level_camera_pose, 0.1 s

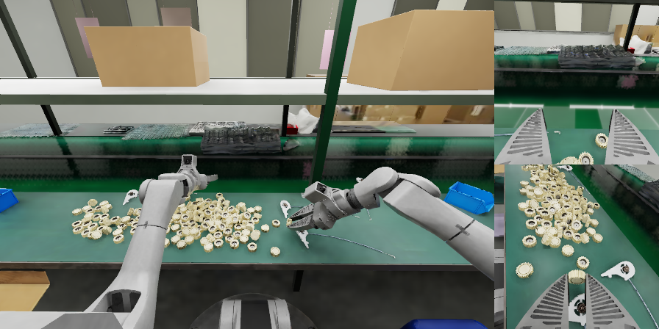R 163 516 543, -54 74 41, 37 -23 90, 29. L -199 451 758, 2 43 90, 100 -2 -1, 119. Base. Camera 576, 0 46 89, 100 0 0
R541629386446574541537477590029 L450613440502543590600498499119 B500500500

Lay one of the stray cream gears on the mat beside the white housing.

R543627387450577539524469592000
